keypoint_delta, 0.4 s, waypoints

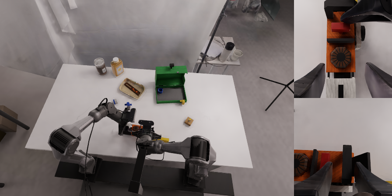R 8 948 338, 8 79 61, 99 0 -14, 30. L -89 932 361, 49 87 -9, -17 0 -99, 50. Camera 1059, 0 86 51, 100 -1 0

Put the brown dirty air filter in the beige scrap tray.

R537472501439494484447502515 L501503503501501507497501498
